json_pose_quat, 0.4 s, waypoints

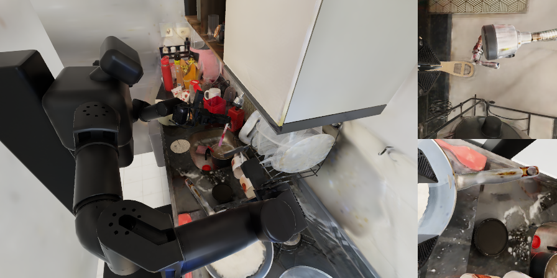R 364 -377 204, -20 46 -86, 97 22 -11, 63. L 498 90 228, 96 -6 -29, -4 -100 8, 7. Camera 181 -679 837, 20 72 -67, 96 -27 0
{"right": {"position": [0.364, -0.377, 0.204], "rotation": [0.233, -0.612, -0.747, -0.118], "gripper": 0.063}, "left": {"position": [0.498, 0.090, 0.228], "rotation": [0.043, 0.802, 0.007, 0.596], "gripper": 0.007}}

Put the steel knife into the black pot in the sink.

{"right": {"position": [0.367, -0.391, 0.203], "rotation": [0.241, -0.626, -0.731, -0.123], "gripper": 0.064}, "left": {"position": [0.507, 0.069, 0.168], "rotation": [0.052, 0.819, -0.013, 0.571], "gripper": 0.000}}
